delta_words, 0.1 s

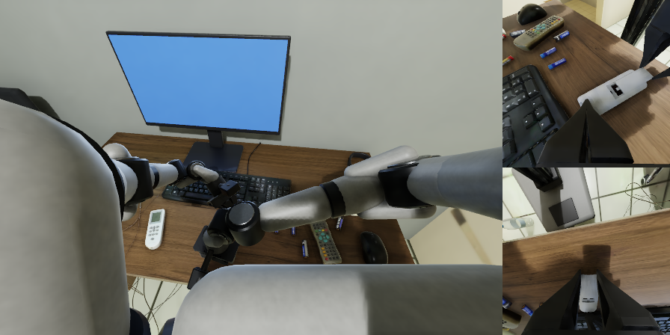R -85 567 214, 0 100 0, -95 0 31, 25. L -46 565 340, 56 61 -56, -72 3 -69, 0. Base. Camera 597, 0 72 70, 100 1 0

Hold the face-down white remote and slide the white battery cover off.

R right 1 up 13 near 8 tipleft 1 close 6 L left 4 down 6 near 7 tipnear 1 tipleft 2 B500500500
